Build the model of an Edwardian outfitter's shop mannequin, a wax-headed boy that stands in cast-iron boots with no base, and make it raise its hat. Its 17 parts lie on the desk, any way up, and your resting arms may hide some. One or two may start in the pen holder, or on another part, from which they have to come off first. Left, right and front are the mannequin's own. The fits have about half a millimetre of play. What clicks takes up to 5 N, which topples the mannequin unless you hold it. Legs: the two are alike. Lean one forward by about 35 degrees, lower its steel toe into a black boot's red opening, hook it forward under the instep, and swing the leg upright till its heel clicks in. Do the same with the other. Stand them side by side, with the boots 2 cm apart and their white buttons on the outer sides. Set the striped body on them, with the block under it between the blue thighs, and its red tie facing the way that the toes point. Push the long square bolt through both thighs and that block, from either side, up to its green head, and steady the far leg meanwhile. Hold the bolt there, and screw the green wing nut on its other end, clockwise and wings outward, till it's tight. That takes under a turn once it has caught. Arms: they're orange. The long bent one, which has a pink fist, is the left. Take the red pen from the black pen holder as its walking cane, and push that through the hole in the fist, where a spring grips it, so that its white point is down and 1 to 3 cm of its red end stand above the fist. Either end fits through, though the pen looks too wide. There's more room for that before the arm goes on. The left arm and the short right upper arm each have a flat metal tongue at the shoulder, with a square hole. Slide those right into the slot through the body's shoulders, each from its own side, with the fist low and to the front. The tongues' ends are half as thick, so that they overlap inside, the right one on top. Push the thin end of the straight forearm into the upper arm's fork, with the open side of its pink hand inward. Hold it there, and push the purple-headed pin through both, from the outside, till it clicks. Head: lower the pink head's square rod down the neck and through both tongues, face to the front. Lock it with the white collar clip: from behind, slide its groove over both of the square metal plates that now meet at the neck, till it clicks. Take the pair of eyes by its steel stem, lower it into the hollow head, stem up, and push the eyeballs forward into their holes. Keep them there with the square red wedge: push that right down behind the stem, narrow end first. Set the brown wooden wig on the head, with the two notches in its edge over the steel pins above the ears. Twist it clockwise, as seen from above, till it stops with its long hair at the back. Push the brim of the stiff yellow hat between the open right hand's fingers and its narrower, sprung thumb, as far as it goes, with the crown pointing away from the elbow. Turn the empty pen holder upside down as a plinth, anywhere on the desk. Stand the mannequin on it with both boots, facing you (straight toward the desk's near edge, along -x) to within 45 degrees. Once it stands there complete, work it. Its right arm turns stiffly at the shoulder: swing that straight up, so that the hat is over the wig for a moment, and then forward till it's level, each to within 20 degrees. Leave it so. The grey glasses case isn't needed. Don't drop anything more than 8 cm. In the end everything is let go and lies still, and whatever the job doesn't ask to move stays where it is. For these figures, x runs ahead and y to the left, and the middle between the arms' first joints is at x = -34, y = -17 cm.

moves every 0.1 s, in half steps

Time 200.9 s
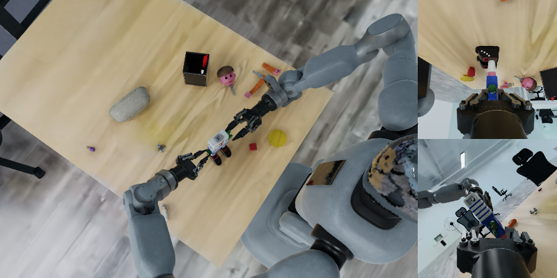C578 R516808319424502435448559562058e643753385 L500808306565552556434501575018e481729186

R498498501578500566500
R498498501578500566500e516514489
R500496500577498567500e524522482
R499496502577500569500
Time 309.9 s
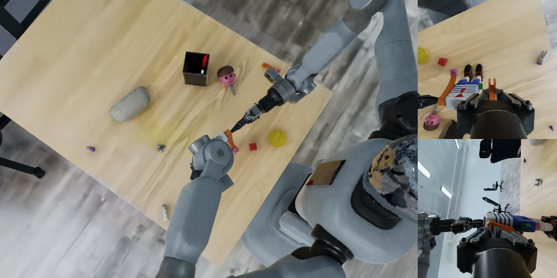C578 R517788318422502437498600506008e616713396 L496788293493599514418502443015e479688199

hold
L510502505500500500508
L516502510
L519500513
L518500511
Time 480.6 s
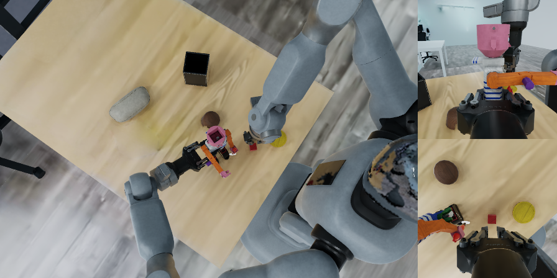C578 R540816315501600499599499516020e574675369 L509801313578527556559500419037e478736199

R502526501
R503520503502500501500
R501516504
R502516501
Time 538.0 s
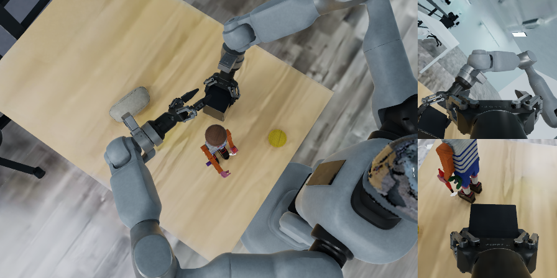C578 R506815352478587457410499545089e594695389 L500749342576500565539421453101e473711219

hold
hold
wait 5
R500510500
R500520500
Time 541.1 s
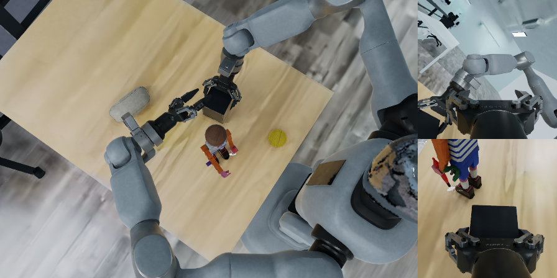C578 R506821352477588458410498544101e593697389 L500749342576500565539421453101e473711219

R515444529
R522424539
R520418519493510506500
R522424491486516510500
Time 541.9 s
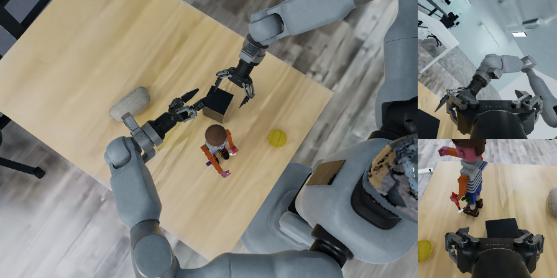C578 R514799348460578451419496559101e619692393 L500749342576500565539421453101e473711219

R512468444484520515500
R516476449486514510500e561526507
R517476447484512509500
R512466442481518514500
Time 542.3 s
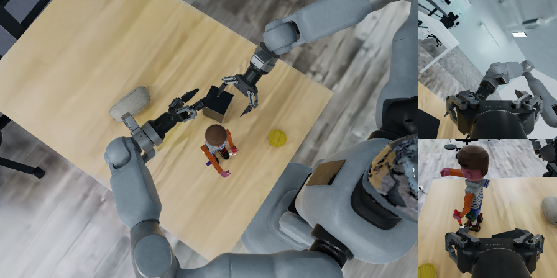C578 R515793339447568450428495569101e630696394 L500749342576500565539421453101e473711219

R519478451486514508500
R517480453488512508500
R512478457486514510500
R517478451486512510500
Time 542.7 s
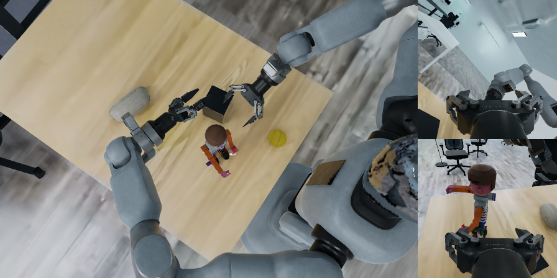C578 R517789330437560450436497576101e639701394 L500749342576500565539421453101e473711219

R513486467491508505500
R506494471492506502500
R499498477493506504500
R501498475493504504500
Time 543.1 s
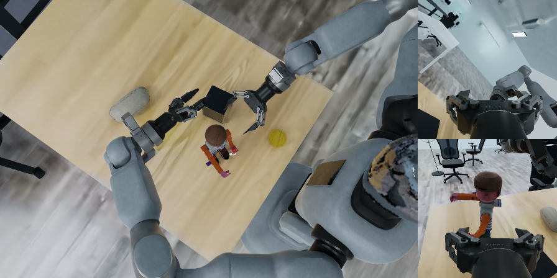C578 R518787325433555450439499579101e641703393 L500749342576500565539421453101e473711219

R501500481495504504500
R499500484
R499498484496502501500
R497498484496504501500
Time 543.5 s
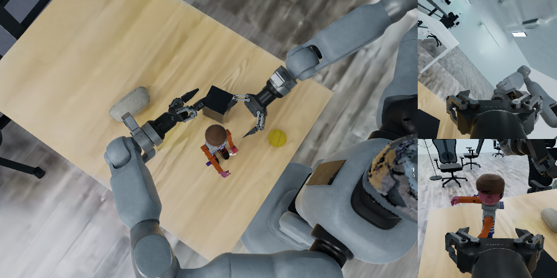C578 R517787322431552450441500581101e641704394 L500749342576500565539421453101e473711219

R499498484
R500498485499502502500
R500498492
R503500495
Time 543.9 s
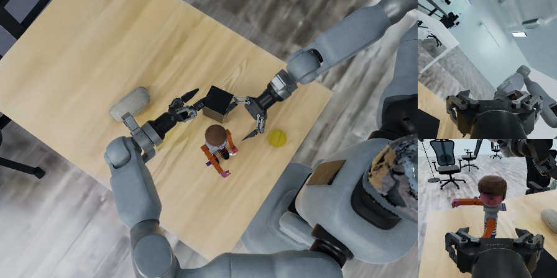C578 R517787320430551451443500582101e640704394 L500749342576500565539421453101e473711219

hold
hold
hold
R484510490500500500460
R468522478499500498460
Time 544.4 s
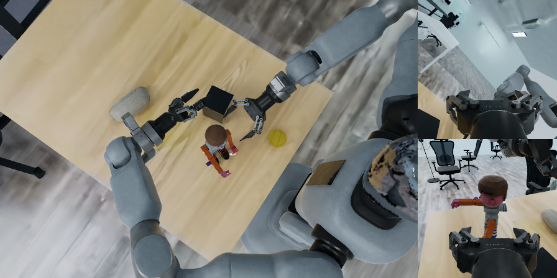C578 R515788318429551451443500582082e637704394 L500749342576500565539421453101e473711219

R462528472499498498462
R465526475500498500482
R476518484500500500493
R481514487
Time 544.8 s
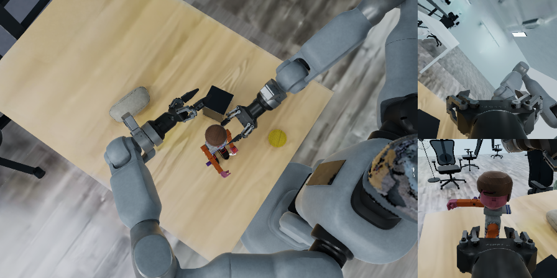C578 R510793314430551450442500582055e625705396 L500749342576500565539421453101e473711219

R479514487
R479514487
R483512491
R488508493
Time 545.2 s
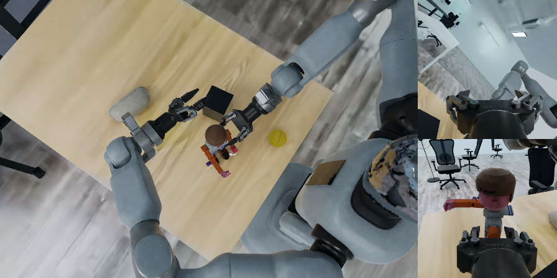C578 R506795311430551450442500582055e619707396 L500749342576500565539421453101e473711219

R490506495
R490504495
R488506495
R488506493
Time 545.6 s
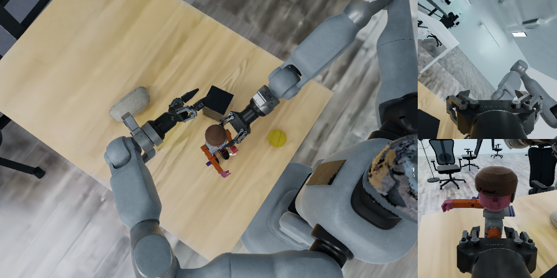C578 R505796310430551450442500582055e616707396 L500749342576500565539421453101e473711219

R490506495
R495502497
hold
hold
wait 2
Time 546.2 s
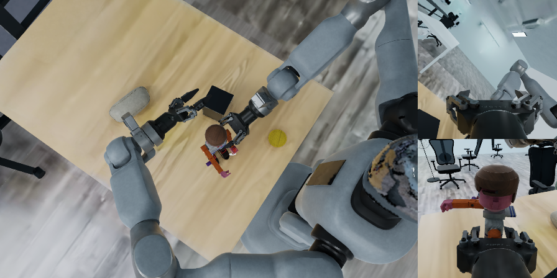C578 R504797310430551450442500582055e614708396 L500749342576500565539421453101e473711219

R498500501500500500460
R498500501500500500460
R498500501500500500460
R500500500500500500467
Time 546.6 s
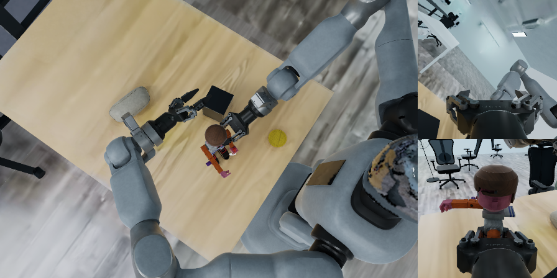C578 R504797310430551451443500582034e614708396 L500749342576500565539421453101e473711219

R500500500500500500467
R499500498500500500467
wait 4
R500482500
R502464499
R499438498
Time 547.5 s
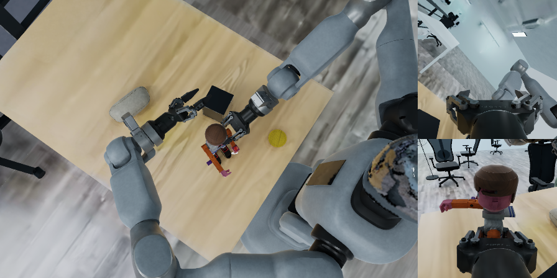C578 R505796311431554452443501582034e616706396 L500749342576500565539421453101e473711219

R494412493497498505490
R489394491497498509490
R485390492499498511490
R488396493498498509490
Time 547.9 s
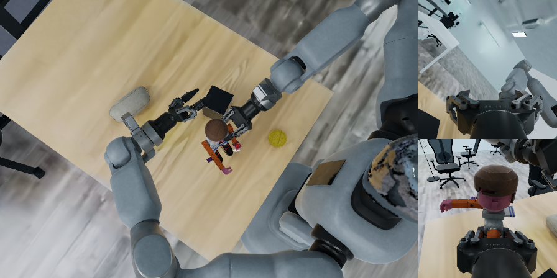C578 R505782311432554451443502582034e622700395 L500749342576500565539421453101e473711219

R489396493498498509490
R489420493498500509490
R490420495500500508490
R493412496500498506490
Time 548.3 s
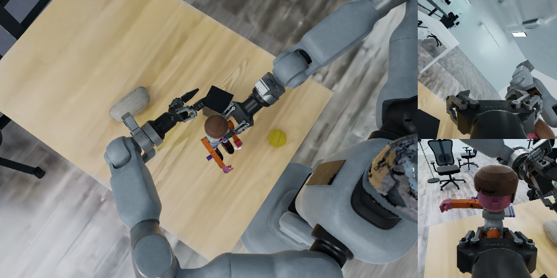C578 R505770310432555451443502582034e626696394 L500749342576500565539421453101e473711219

R490396495498498509490
R486416496499500511490
R499426511498496509490 L498528499503498511500
R511422524498492507490 L497554497506498521500
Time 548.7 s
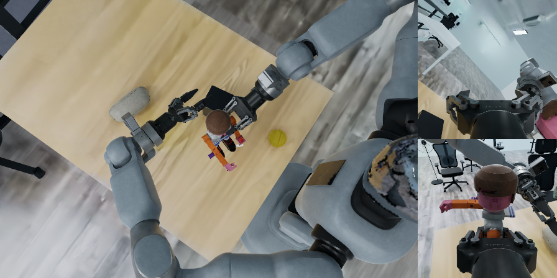C578 R507759310434554449440503580034e632693393 L500752342576503565544425451101e473712219

R510410533498494509490 L496566493507498523500
R509422552501494510490 L496564493506498521500
R522442560501492510490 L494560493506498521500e500530485
R530456564498492507490e568532490 L494560493508498520500e501534481
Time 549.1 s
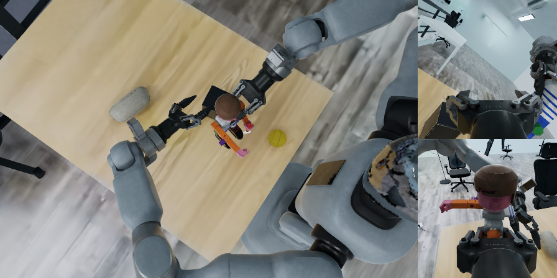C578 R513749319437553444435502576034e644694391 L500765340574512566556436448101e473715218

R516466545498496507490 L495534497508496512500
R514462546498496507490 L497538497506498513500
R526458551498490507490 L497548497508498519500
R532454564498490507490 L496560495506498521500
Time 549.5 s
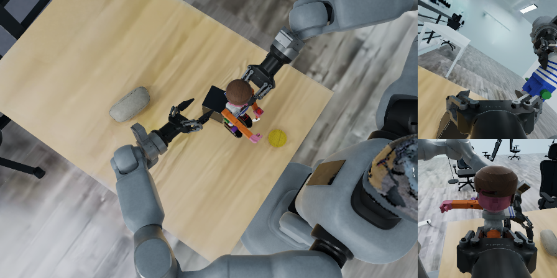C578 R520746328441553439430502571034e652699389 L499774340571517568564446446101e473719216

R515464550498498509490 L498540494504498513500
R516464547498496509490 L498542494505498515500e502520485
R530462550500490506490 L498552494506498521500e502524485
R534460563499492504490 L498556494508498519500
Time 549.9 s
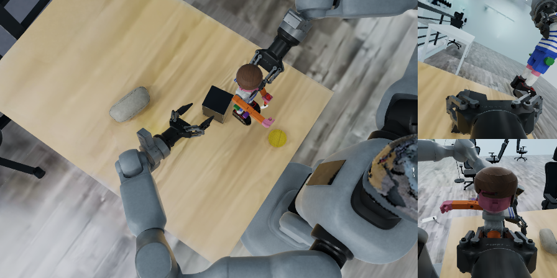C578 R526743337444553436426502567034e658702388 L498785339568524570572458445101e474722214

R515464550498496507490 L499536496506498513500
R514466548498494507490 L499540496506498513500
R525468555499490504490 L498550494508498519500
R526466572499492504490 L500564492506498521500
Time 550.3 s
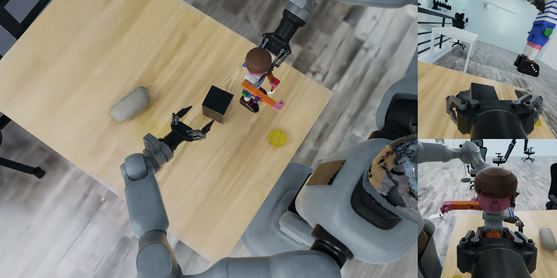C578 R532740347448552432421502562034e658702387 L497794339563528572577470444101e474724213

R512468553500498506490 L500540494504500513500
R479484542499494504490 L500544494505498515500e504524486
R457498538499488504490 L496562495509498524500e506530484
R451502540499490504490 L500560492508498519500
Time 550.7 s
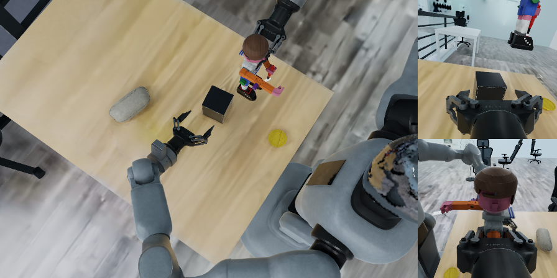C578 R528741356452552430418500557034e651698390 L497805337558534574581484443101e475728211

R446504521499492502490 L498552494508498519500
R438506494497490503490 L496554495508498520500
R430510482499488502490 L500562492506498521500
R451500490499494502490 L502542493504498513500
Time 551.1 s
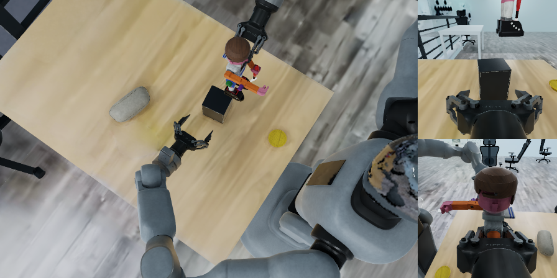C578 R518747356458553427414502551034e635694393 L496816337552538577583499444101e475731211

R452496492499494504490 L505514496e504514493
R448494488498492507490 Le504512493
R445496485497492505490
R455490489497494505490
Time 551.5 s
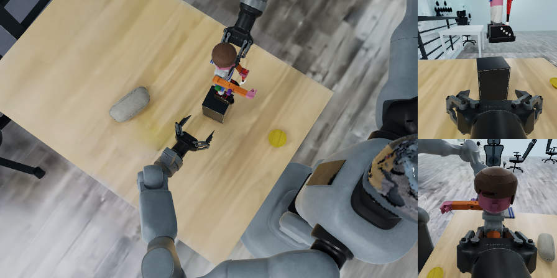C578 R509751354461553425412502547034e624693393 L496817337552537577583501444101e476733210

R462488493499496504490
R473482494497498505490
R482484495497498505490
R486488496498498507490e489492497
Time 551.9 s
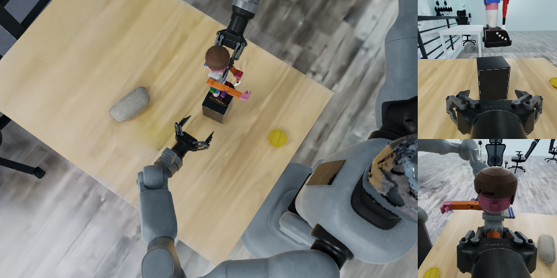C578 R506753353463553424411502545034e619693393 L496817337551538577583501444101e476733210

R489490497498498507490
R489490499
R489488499
R489490497
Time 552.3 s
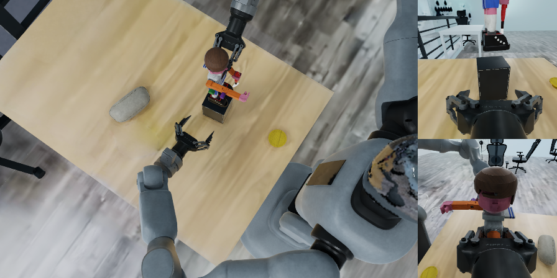C578 R505755353463553424410501544034e617693393 L496817336551538577583500444101e476733210

R489490497
R491486498
R492480500
R492478500
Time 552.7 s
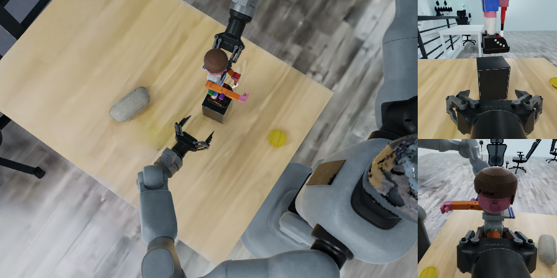C578 R505756353463553424410501544034e616693393 L496817336551538577583500444101e476733210

R494478500
R493478498
R493478498
R493478498
R493478498
R493478498
R493480498
R496486499
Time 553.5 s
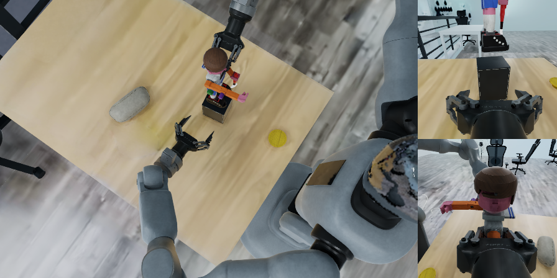C578 R504755353462552423410500544034e617693393 L496817336551538577583500444101e476733210

R498490501
R498496501
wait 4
R501512502
R501526502
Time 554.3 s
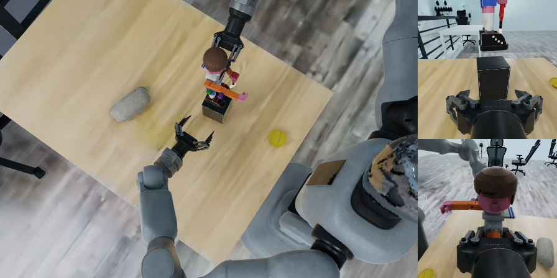C578 R503755353462551423410499544034e616693393 L496817336551538577583500444101e476733210

R501534504
R503526503
R503522503
R501522502500498500490
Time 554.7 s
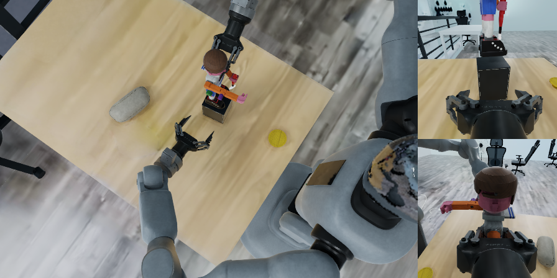C578 R503758353462551423410499544034e616695394 L496817336551538577583500444101e476733210

R501524502
R503524503
R505520503
R504522501
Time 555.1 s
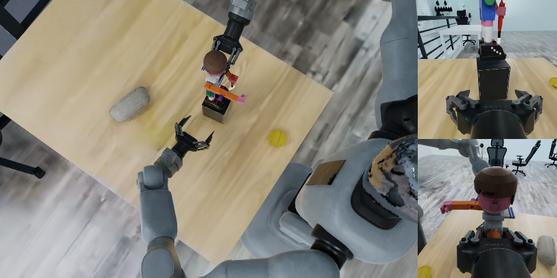C578 R503761353462551423410499544034e615696394 L496817336551538577583500444101e476733210

R502520501
R502516501
R502512501
R504508501
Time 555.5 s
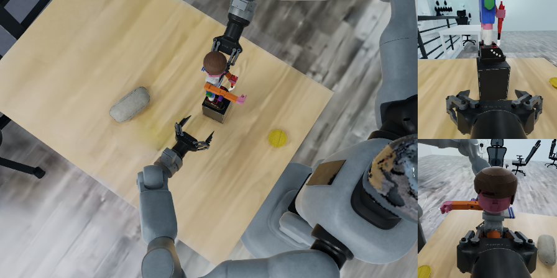C578 R503762353462551423410499544034e615697394 L496817336551538577583500444101e476733210

R504508501
R504508499
R504508499
R504508499
R504508499
R504508499
R502506499
hold
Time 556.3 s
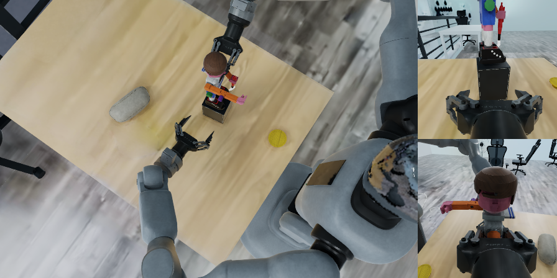C578 R503763353462551423410499544034e614697394 L496817336551538577583500444101e476733210

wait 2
R502508499
R504512499498498501490
R504512499
R501512502
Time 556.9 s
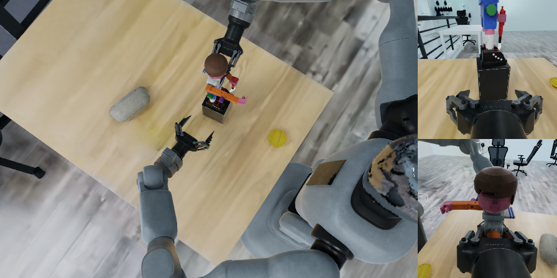C578 R504765353463550422410500543034e614698394 L496817336551538577583500444101e476733210

R496510501
R498508501
R500506500
R501506502
R501506502
R501506502
R501506502
R501504502
R500504500
R500504500
R501504502
R501504502
R500504500
R500504500
R501504502
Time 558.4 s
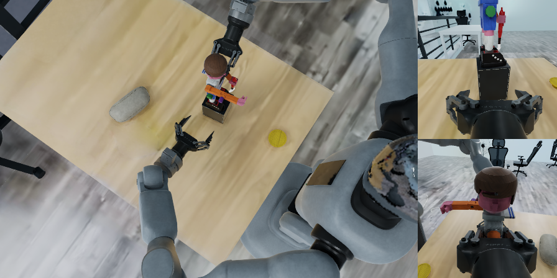C578 R504766353463550422410499543034e614698394 L496817336551538577583500444101e476733210

R501504502502500499521 L500500500500500500486
R500504500502500499521 L500500500500500500486
R501506502502500499518 L500500500500500500490
R507516502503500495506
